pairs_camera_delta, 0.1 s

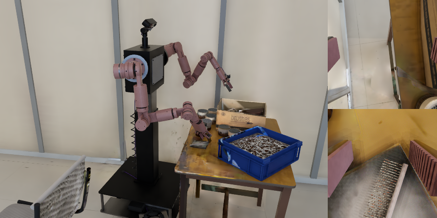R 273 196 1901, 41 66 63, 67 24 -70, 56. L 535 -152 2330, 55 83 11, -32 33 -89, 81. Base. Camera 856, 0 -94 -34

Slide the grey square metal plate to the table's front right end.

R: position x=-15 y=+4 z=-13 rotation rx=+0.2 ry=-2.9 rz=-0.8 grip=-1 | L: position x=+0 y=+0 z=+0 rotation rx=+0.0 ry=+0.0 rz=+0.0 | base forward=+0 left=+0 turn_left=+0.0
